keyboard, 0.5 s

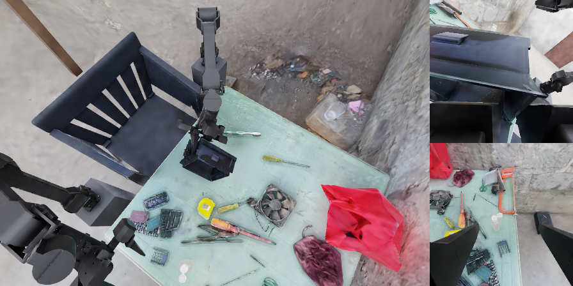R -211 582 -104, 64 64 -43, -55 -1 -84, 86. L -70 690 243, -35 40 -85, -85 -51 11, 7. Camera 862, 0 93 37, 100 0 0

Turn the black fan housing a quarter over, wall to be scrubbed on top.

L> d10 r16 w7 k1 q11 j17 x7
